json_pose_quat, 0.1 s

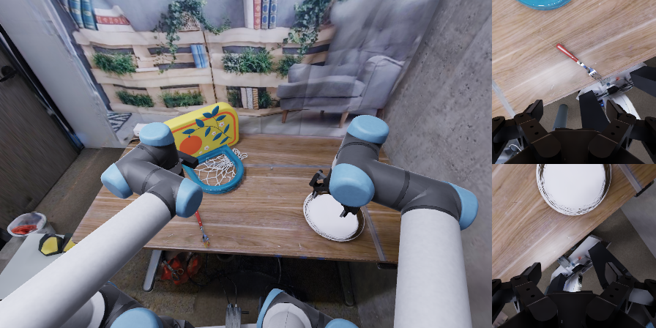R 333 -249 320, 0 2 -100, -66 -75 -1, 85. L 369 224 253, -1 0 -100, -44 -90 1, 85. Camera -54 -15 907, 68 3 -73, 5 -100 0
{"right": {"position": [0.333, -0.249, 0.320], "rotation": [0.009, -0.935, 0.354, 0.003], "gripper": 0.085}, "left": {"position": [0.369, 0.224, 0.253], "rotation": [0.003, 0.974, -0.225, -0.007], "gripper": 0.085}}

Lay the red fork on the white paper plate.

{"left": {"position": [0.405, 0.206, 0.166], "rotation": [-0.002, 0.999, -0.044, -0.007]}}
